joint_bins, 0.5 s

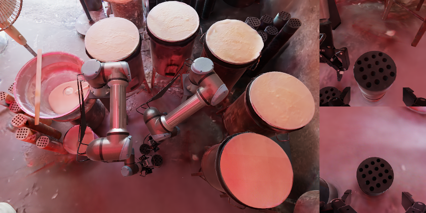R joints -154 35 77 -229 -95 -176, -284 25 136, -13 45 -88, 93 35 5, 88. L joints -89 6 85 -167 -59 64, -447 21 250, 22 -51 -83, -92 -40 0, 87. Camera -571 -51 1834, 37 -1 -93, -3 -100 0

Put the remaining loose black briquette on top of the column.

128 128 128 129 127 128 255 128 128 128 128 128 128 255
